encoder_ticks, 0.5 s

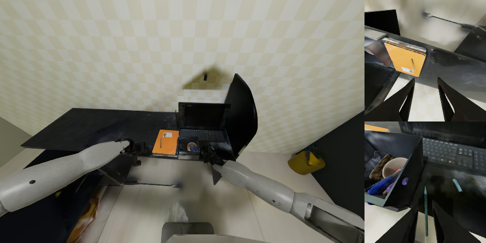R joints -25 -43 64 94 -67 -17 -33, 576 -133 64, 71 18 -68, 25 -97 -1, 29. L joints 48 73 -77 -108 -60 -24 39, 534 333 195, 41 -13 -90, -13 97 -20, 49. Torso joints -100. Base. Camera 156 59 844, 72 0 -70, 0 -100 0
1767,1559,2777,3118,1289,1852,1669,29,2592,2876,1177,822,1369,1776,2488,49,-100,0,0,2048

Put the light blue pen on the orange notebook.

1771,1567,2789,3094,1306,1866,1682,30,2592,2876,1177,822,1369,1776,2488,50,-100,0,0,2048
